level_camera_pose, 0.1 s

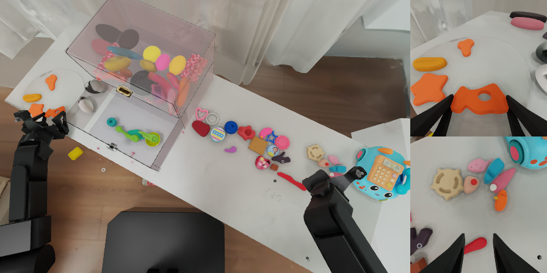R 364 614 6, 39 88 28, 59 0 -80, 35. L -544 662 245, -9 40 91, 100 1 9, 65. Camera 686, 1 97 24, 100 -1 0
R591654252539588528559500420035 L364666311491540591600501509065

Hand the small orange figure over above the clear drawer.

R602658249544587524549500413034 L364666311491540591600501509059
